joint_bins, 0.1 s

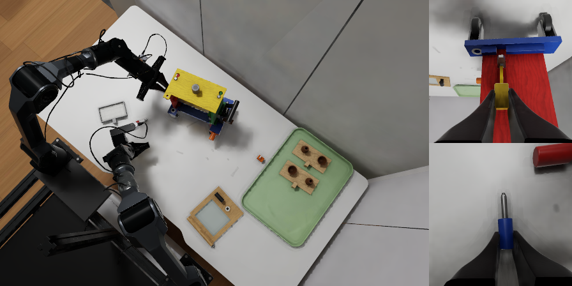R joints 68 134 -88 -9 32 18, 183 152 14, 16 27 -95, 85 -52 0, 14. L joints -1 116 -77 -53 55 -73, 418 154 144, 18 -68 -72, 97 25 0, 14. Camera 204 -239 1191, 16 14 -98, 64 -77 0

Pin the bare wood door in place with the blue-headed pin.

128 128 128 128 128 128 0 128 128 128 128 128 128 0
